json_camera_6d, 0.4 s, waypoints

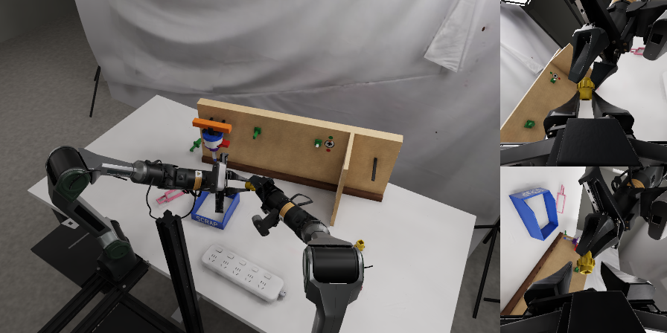R 19 55 1071, -58 -46 67, -32 -63 -71, 50. L -14 53 1085, 93 12 34, -8 99 -12, 21. Camera 1018, 0 -71 -70
{"right": {"position": [0.019, 0.055, 1.071], "rotation": [-0.749, 0.626, -0.217, -0.322, -0.631, -0.705], "gripper": 0.050}, "left": {"position": [-0.014, 0.053, 1.085], "rotation": [0.353, -0.089, -0.932, -0.079, 0.989, -0.124], "gripper": 0.021}}

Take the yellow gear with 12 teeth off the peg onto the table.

{"right": {"position": [0.054, 0.084, 1.036], "rotation": [-0.747, 0.628, -0.218, -0.325, -0.631, -0.704], "gripper": 0.049}, "left": {"position": [0.000, 0.060, 1.091], "rotation": [0.360, 0.066, -0.931, -0.171, 0.985, 0.004], "gripper": 0.000}}
